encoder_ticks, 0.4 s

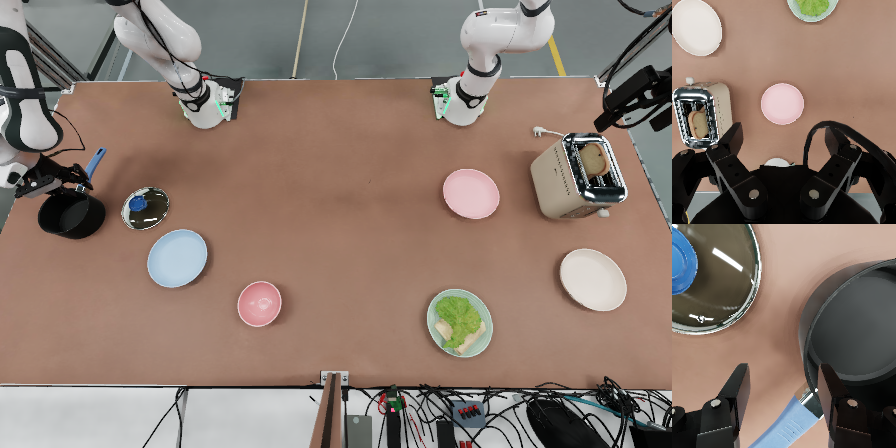R joints -16 5 -20 -135 4 141 -70, 413 -826 131, 1 -1 -100, 51 -86 1, 50. L joints -3 -3 -1 -81 0 80 -5, 519 497 556, 4 0 -100, 2 -100 1, 87. Camera 822 26 940, -33 -1 -94, 0 100 -1
1865,2111,1819,510,2091,3648,1253,50,2011,2011,2036,1127,2049,2958,1988,87

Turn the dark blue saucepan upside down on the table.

1857,2153,1818,549,2103,3642,1237,50,2011,2011,2036,1127,2049,2958,1988,87
